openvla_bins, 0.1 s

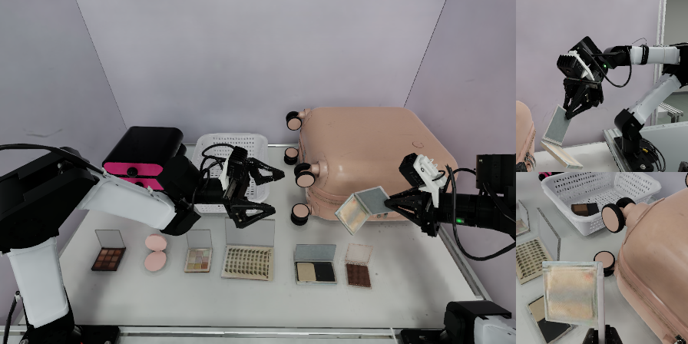R 285 65 564, -69 -2 72, 60 -58 55, 3. L 32 37 519, 94 -2 -34, -25 65 -72, 91. Camera 682, 0 -75 -67

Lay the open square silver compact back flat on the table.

137 132 131 120 136 121 0 128 128 128 128 128 128 255
